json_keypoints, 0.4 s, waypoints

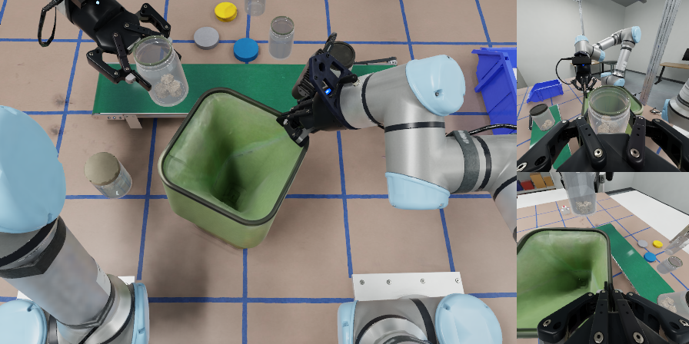R 373 -78 274, 29 54 -79, 89 -46 0, 6. L 412 133 367, -57 -75 -34, -79 61 0, 72. Camera 0 -5 926, 38 -3 -93, -2 -100 3
{"right": {"points": [338.7, -143.3, 368.8, 361.7, -72.1, 274.1, 384.7, -84.1, 274.2]}, "left": {"points": [480.8, 222.6, 407.1, 375.5, 161.0, 366.8, 448.2, 105.1, 366.7]}}

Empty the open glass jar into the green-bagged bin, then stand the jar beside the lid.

{"right": {"points": [337.8, -143.3, 368.1, 363.6, -74.0, 273.1, 381.3, -83.4, 273.2]}, "left": {"points": [355.6, 106.4, 405.6, 260.2, 31.6, 386.7, 299.7, -1.2, 386.8]}}
